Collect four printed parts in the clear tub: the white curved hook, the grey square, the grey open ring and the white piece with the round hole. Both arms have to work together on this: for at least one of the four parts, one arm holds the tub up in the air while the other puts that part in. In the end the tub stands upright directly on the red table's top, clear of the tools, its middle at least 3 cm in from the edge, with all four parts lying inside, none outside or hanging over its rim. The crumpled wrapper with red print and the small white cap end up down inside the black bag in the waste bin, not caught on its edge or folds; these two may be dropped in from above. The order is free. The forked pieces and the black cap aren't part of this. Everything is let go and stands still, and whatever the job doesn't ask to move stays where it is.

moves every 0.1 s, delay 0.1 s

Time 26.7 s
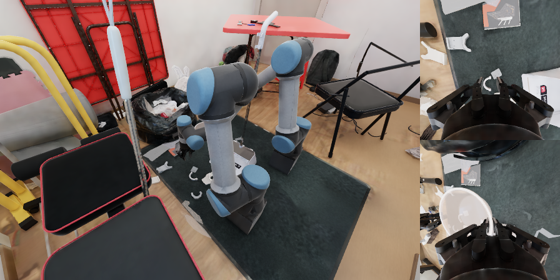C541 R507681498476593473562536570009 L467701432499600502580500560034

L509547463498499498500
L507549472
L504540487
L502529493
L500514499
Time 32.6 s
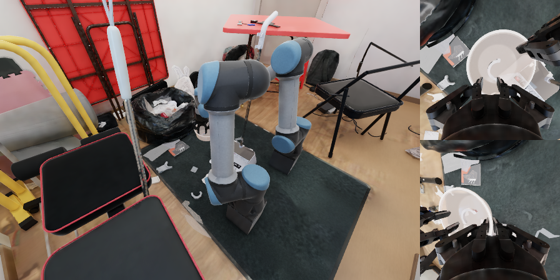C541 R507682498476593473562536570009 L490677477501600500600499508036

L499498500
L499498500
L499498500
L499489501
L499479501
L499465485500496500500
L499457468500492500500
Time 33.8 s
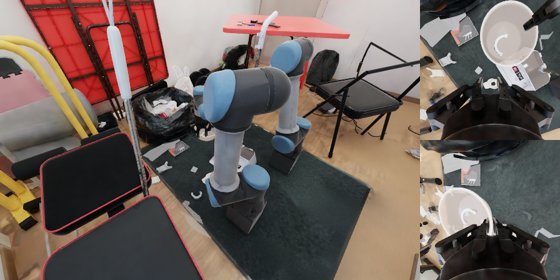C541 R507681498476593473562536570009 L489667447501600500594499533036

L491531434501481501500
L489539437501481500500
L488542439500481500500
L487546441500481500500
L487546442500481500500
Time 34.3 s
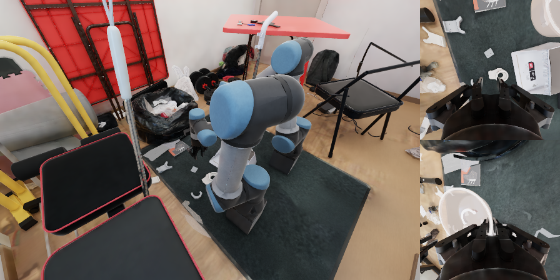C541 R507681498476593473562536570009 L484684418500600500580500560036

L487547442500479500500
L488548442499478500500
L490549447499480500500
L491548452500483500500
L493547464500491500500
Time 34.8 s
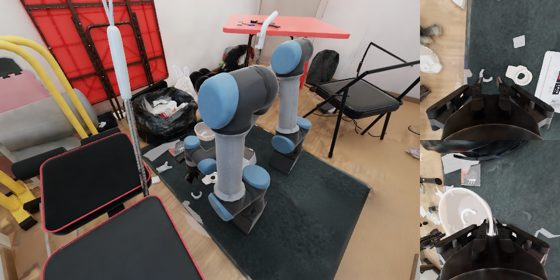C541 R507681498476593473562536570009 L479706394500600500558500581036

L495547472500496500500
L498537486
L500527493
L500512500
L500505500
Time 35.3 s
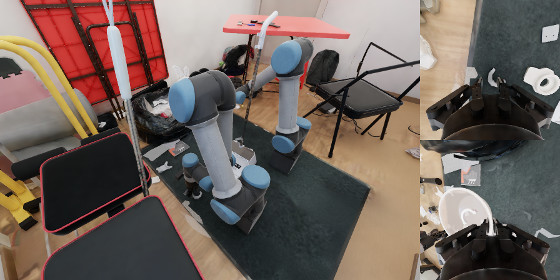C541 R507681498476593473562536570009 L478721387500600500555500583036

hold
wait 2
L500507500500502500500
L500514500500503500500
L501518500500504500500
L501516500500503500500
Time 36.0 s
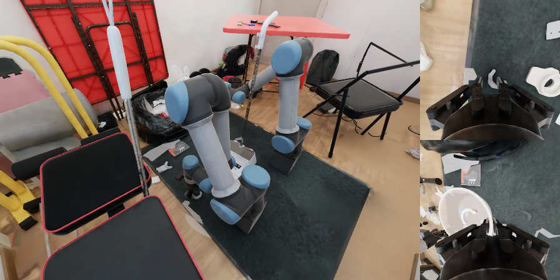C541 R507681498476593473562536570009 L478725387500600500558500582036

L501509500500502500464
L500504500500501500464
L499500501500500500466
L499500500500500500480
L500500500500500500484
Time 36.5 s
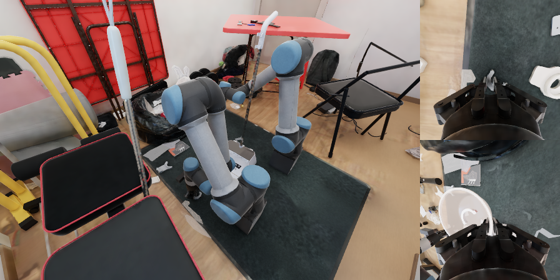C541 R507681498476593473562536570009 L478727387500600500559500581016

L500500500500500500484
L500500500500500500484
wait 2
L500489500
L500478500
L502455513
L504441524
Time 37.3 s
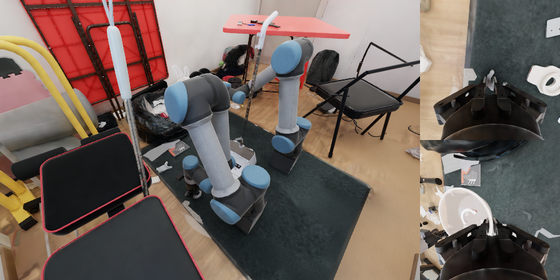C541 R507681498476593473562536570009 L478720387500600500559500581016

L507433542501508500490
L508437551501516500490
L510444560501521500490
L511447562500520500490
L511451566500519500490
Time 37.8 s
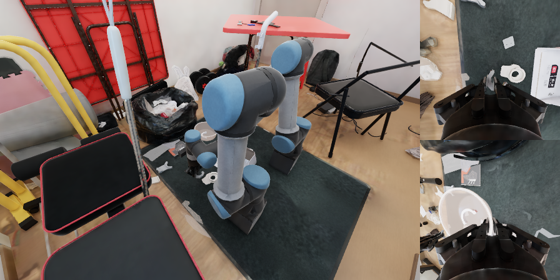C541 R507681498476593473562536570009 L482693410500600500575500566016

L511452567500519500490
L511456569501520500490
L511458571501521500490
L510464574501519500490
L509469576500516500490
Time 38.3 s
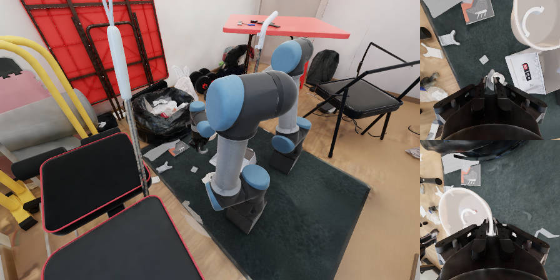C541 R507681498476593473562536570009 L487673441500600500592500540016

L507480578500516500490
L506488580500517500490
L504504572500516500490
L504514563500513500490
L502530536500507500490
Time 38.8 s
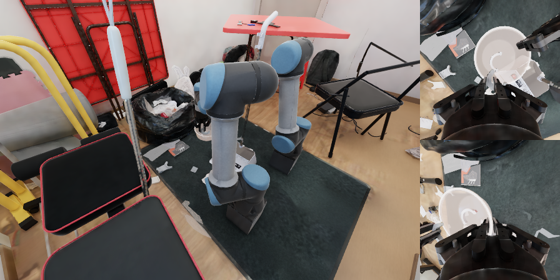C541 R507681498476593473562536570009 L489670474500600500598500517016

L502538517
L501535501
L501526500
L500513500
L500506500
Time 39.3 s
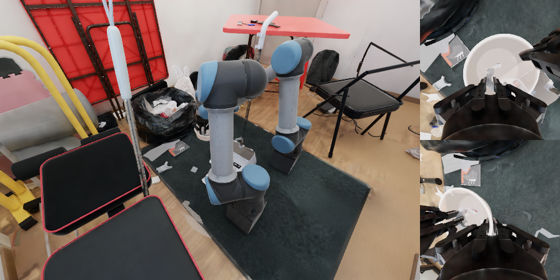C541 R507681498476593473562536570009 L490682479500600501599500515017

hold
hold
hold
L500501500500500500514
L500501500500500500513
L500500500500500500513
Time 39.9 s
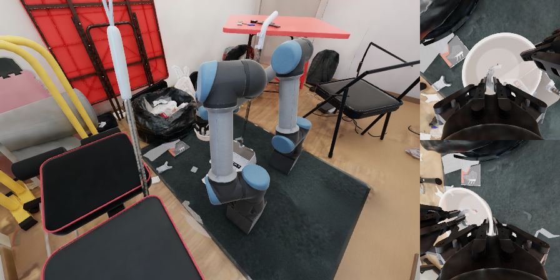C541 R507681498476593473562536570009 L490682479500600501599500515023

L500500499499500500507
L500489499
L500478500
L497456492501502500506
L494442484501503500506
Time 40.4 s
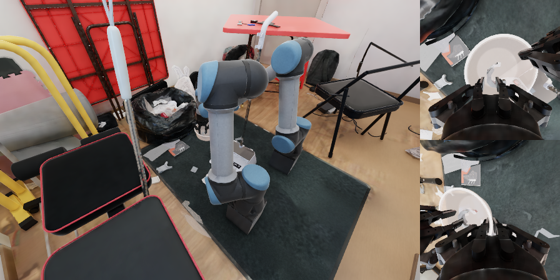C541 R507681498476593473562536570009 L490676478501600499599500515030

L485455460501508500511
L478477442500513500506
L474507430500517500510
L475519433501518500505
L480545448501518500510
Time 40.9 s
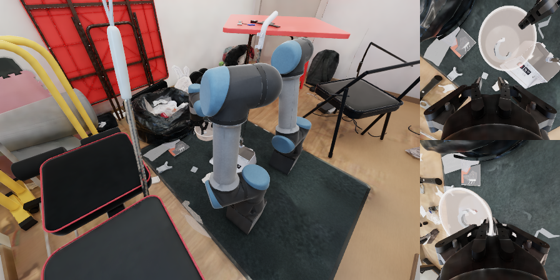C541 R507681498476593473562536570009 L481669453501600499600499495046

L484559461501518501505
L490572477500517501505
L493575482500517500500
L495575488500515500500
L496572489500513500500
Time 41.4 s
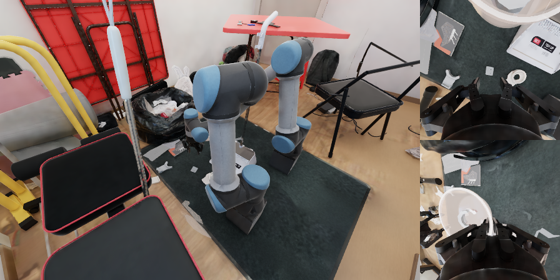C541 R507681498476593473562536570009 L476699441500600500595500468051

L497564492500507500500
L498559495500503500500
L499543497
L500530498
L500513499
